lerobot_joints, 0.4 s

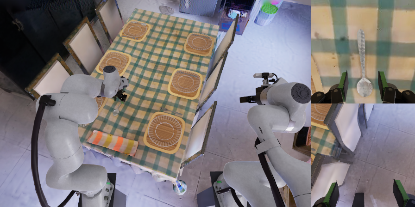R joints -2 -63 -8 -160 -5 125 -7, 350 -440 400, 48 0 -88, 3 -100 2, 88. L joints -3 23 -5 -123 6 146 11, 565 303 64, 1 2 -100, -39 -92 -2, 52. Camera -150 35 1225, 51 0 -86, -1 -100 -1
{"right_j1.pos": -2.2, "right_j2.pos": -62.9, "right_j3.pos": -7.8, "right_j4.pos": -160.3, "right_j5.pos": -4.6, "right_j6.pos": 125.3, "right_j7.pos": -6.9, "right_grip.pos": 100, "left_j1.pos": -2.9, "left_j2.pos": 23.5, "left_j3.pos": -5.3, "left_j4.pos": -122.9, "left_j5.pos": 6.1, "left_j6.pos": 145.9, "left_j7.pos": 10.8, "left_grip.pos": 60}

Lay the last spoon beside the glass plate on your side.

{"right_j1.pos": -2.2, "right_j2.pos": -62.9, "right_j3.pos": -7.8, "right_j4.pos": -160.3, "right_j5.pos": -4.6, "right_j6.pos": 125.3, "right_j7.pos": -6.9, "right_grip.pos": 100, "left_j1.pos": -2.3, "left_j2.pos": 24.1, "left_j3.pos": -5.6, "left_j4.pos": -121.7, "left_j5.pos": 4.3, "left_j6.pos": 144.6, "left_j7.pos": 10.8, "left_grip.pos": 60}
